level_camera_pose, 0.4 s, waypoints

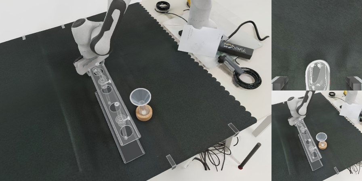R -268 765 750, 6 100 -6, 68 0 73, 78. Camera 793, -5 79 61, 100 6 0
R433691438506600494568500573078

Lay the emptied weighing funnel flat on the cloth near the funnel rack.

R432675439507600495568500573078
